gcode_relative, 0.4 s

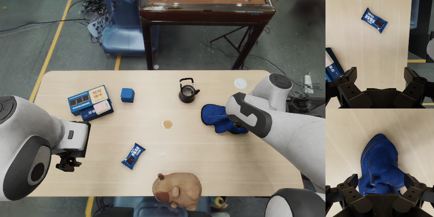R 548 -377 99, -1 -1 -100, -89 46 0, 85. L 330 259 301, -1 0 -100, -100 -3 1, 85. Camera 238 -24 892, 39 2 -92, 5 -100 -1

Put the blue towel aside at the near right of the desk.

T1 G91 G1 X-3.3 Y-4.9 Z-57.0 A0.0 B-0.1 C-0.1 S84.9
